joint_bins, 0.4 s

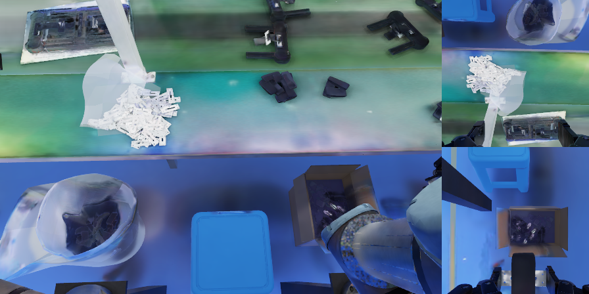R joints 28 -103 144 -130 -90 29, 255 -520 64, -1 0 -100, 100 -1 -1, 57. L joints 73 -125 112 -102 -82 -16, 375 377 416, 46 -1 -89, -1 100 -1, 88. Camera 86 26 738, 41 -2 -91, -3 -100 1

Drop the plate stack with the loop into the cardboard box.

131 167 130 87 128 130 46 128 128 128 128 128 128 255
